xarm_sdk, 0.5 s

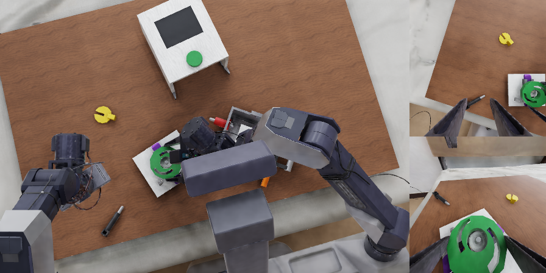R 283 87 88, 15 69 -71, 98 -21 0, 80. L 265 273 189, 2 0 -100, 30 -95 1, 36. Camera 136 39 1342, 15 -4 -99, -28 -96 0
right.set_servo_cartesian([282.7, 86.9, 87.5, 179.7, -44.6, 77.8])
right.set_gripper_position(717)
left.set_servo_cartesian([265.4, 272.7, 189.2, 179.6, -1.2, 17.4])
left.set_gripper_position(322)

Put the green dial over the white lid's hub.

right.set_servo_cartesian([284.9, 86.8, 84.4, 179.4, -44.9, 77.8])
right.set_gripper_position(359)
left.set_servo_cartesian([265.5, 272.7, 189.1, 179.6, -1.2, 17.4])
left.set_gripper_position(323)
